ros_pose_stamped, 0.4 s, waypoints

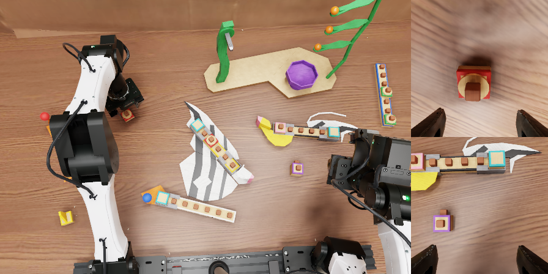R 212 -294 176, 49 -9 -87, -18 -98 0, 63. L 451 261 52, -7 0 -100, 50 -86 -3, 57. Camera 44 46 888, 34 -2 -94, -6 -100 0
right_pose: {position: {x: 0.2121, y: -0.2941, z: 0.1758}, orientation: {x: 0.963, y: -0.085, z: 0.254, w: 0.023}}
right_gripper: {position: 0.0631}
left_pose: {position: {x: 0.4511, y: 0.2611, z: 0.0522}, orientation: {x: -0.965, y: -0.260, z: 0.034, w: 0.008}}
left_gripper: {position: 0.0570}

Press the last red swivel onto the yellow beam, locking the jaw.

right_pose: {position: {x: 0.2123, y: -0.2941, z: 0.1760}, orientation: {x: 0.963, y: -0.085, z: 0.254, w: 0.023}}
right_gripper: {position: 0.0636}
left_pose: {position: {x: 0.4528, y: 0.2692, z: 0.0647}, orientation: {x: -0.964, y: -0.267, z: 0.009, w: 0.000}}
left_gripper: {position: 0.0558}
